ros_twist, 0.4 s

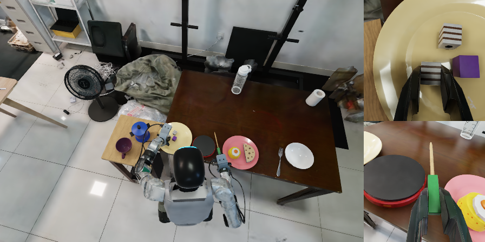R 228 -208 83, 97 2 -25, 6 -98 17, 15. L 386 93 20, 58 -38 -72, -54 -84 1, 23. Camera -149 32 1163, 49 -3 -87, -6 -100 0

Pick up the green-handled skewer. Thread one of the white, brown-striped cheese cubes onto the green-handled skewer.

right_twist: {linear: {x: 0.012, y: 0.004, z: 0.084}, angular: {x: -0.68, y: -0.20, z: 1.10}}
right_gripper: {position: 0.000}
left_twist: {linear: {x: 0.000, y: 0.000, z: 0.000}, angular: {x: 0.00, y: 0.00, z: 0.00}}
left_gripper: {position: 0.000}
